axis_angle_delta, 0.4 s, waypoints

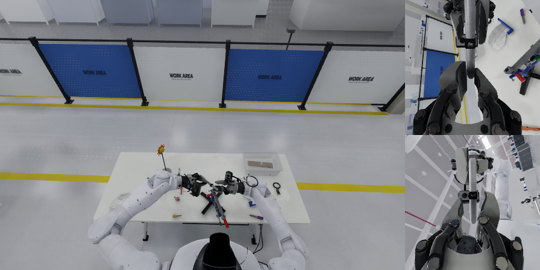R 419 -20 408, -3 98 21, -55 16 -82, 31. L 443 37 404, 23 -91 -35, -56 17 -81, 11. Camera -101 44 1323, 70 2 -71, 3 -100 0

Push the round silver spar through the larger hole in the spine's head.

right position: -0.1 2.2 0.6; rotation: -0.32 0.89 -0.33 0.2; gripper: 3.2
left rotation: -0.92 -0.14 -0.37 0.1; gripper: 0.0
